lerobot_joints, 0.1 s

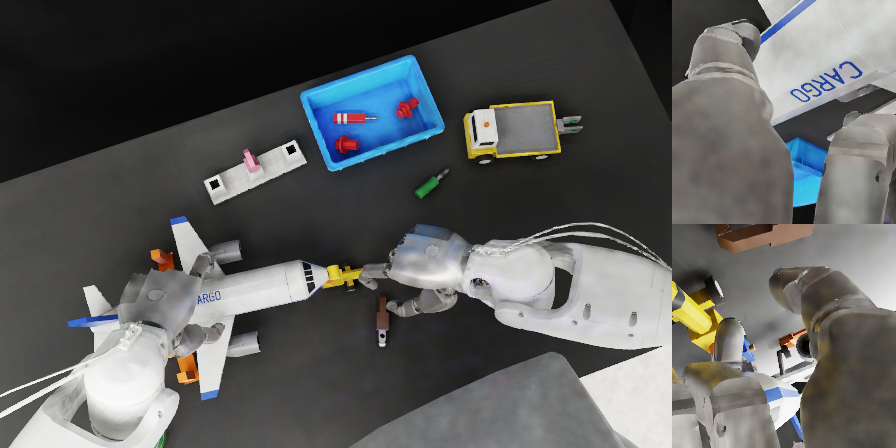R joints 38 -51 17 104 -122 -1 -3, 317 -37 53, -10 45 -89, -92 -39 -9, 28, tips -43 -80 195, -38 -114 195, -19 -80 96, 0 -82 92, 20 -87 81. L joints 80 -71 -15 112 -106 8 -17, 389 203 116, -2 -13 -99, 99 -14 0, 72, tips -53 61 200, -52 144 200, -17 78 100, 1 80 93, 21 83 84. Camera 256 60 998, 19 -7 -98, -35 -94 0
{"right_j1.pos": 38.0, "right_j2.pos": -51.2, "right_j3.pos": 17.4, "right_j4.pos": 103.9, "right_j5.pos": -121.9, "right_j6.pos": -0.7, "right_j7.pos": -2.8, "right_grip.pos": 30, "right_thumb_x.pos": -42.8, "right_thumb_y.pos": -80.3, "right_thumb_z.pos": 195.5, "right_index_x.pos": -38.3, "right_index_y.pos": -114.3, "right_index_z.pos": 194.6, "right_middle_x.pos": -19.2, "right_middle_y.pos": -79.8, "right_middle_z.pos": 96.3, "right_ring_x.pos": 0.2, "right_ring_y.pos": -82.1, "right_ring_z.pos": 92.4, "right_little_x.pos": 20.0, "right_little_y.pos": -87.4, "right_little_z.pos": 80.9, "left_j1.pos": 80.1, "left_j2.pos": -70.6, "left_j3.pos": -14.6, "left_j4.pos": 112.1, "left_j5.pos": -105.6, "left_j6.pos": 8.3, "left_j7.pos": -16.6, "left_grip.pos": 75, "left_thumb_x.pos": -53.0, "left_thumb_y.pos": 60.7, "left_thumb_z.pos": 199.9, "left_index_x.pos": -52.0, "left_index_y.pos": 144.4, "left_index_z.pos": 199.6, "left_middle_x.pos": -16.8, "left_middle_y.pos": 78.4, "left_middle_z.pos": 100.1, "left_ring_x.pos": 1.1, "left_ring_y.pos": 79.7, "left_ring_z.pos": 92.8, "left_little_x.pos": 20.9, "left_little_y.pos": 82.5, "left_little_z.pos": 84.4}

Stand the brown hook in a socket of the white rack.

{"right_j1.pos": 44.1, "right_j2.pos": -53.8, "right_j3.pos": 11.4, "right_j4.pos": 103.8, "right_j5.pos": -121.6, "right_j6.pos": 0.0, "right_j7.pos": 0.2, "right_grip.pos": 32, "right_thumb_x.pos": -42.4, "right_thumb_y.pos": -81.1, "right_thumb_z.pos": 195.2, "right_index_x.pos": -38.1, "right_index_y.pos": -113.8, "right_index_z.pos": 194.4, "right_middle_x.pos": -19.2, "right_middle_y.pos": -79.8, "right_middle_z.pos": 96.3, "right_ring_x.pos": 0.2, "right_ring_y.pos": -82.1, "right_ring_z.pos": 92.4, "right_little_x.pos": 20.0, "right_little_y.pos": -87.5, "right_little_z.pos": 80.8, "left_j1.pos": 80.1, "left_j2.pos": -70.6, "left_j3.pos": -14.6, "left_j4.pos": 112.1, "left_j5.pos": -105.6, "left_j6.pos": 8.3, "left_j7.pos": -16.6, "left_grip.pos": 79, "left_thumb_x.pos": -52.7, "left_thumb_y.pos": 61.4, "left_thumb_z.pos": 199.9, "left_index_x.pos": -51.7, "left_index_y.pos": 143.7, "left_index_z.pos": 199.6, "left_middle_x.pos": -16.7, "left_middle_y.pos": 78.4, "left_middle_z.pos": 100.2, "left_ring_x.pos": 1.1, "left_ring_y.pos": 79.7, "left_ring_z.pos": 92.8, "left_little_x.pos": 20.8, "left_little_y.pos": 82.5, "left_little_z.pos": 84.4}
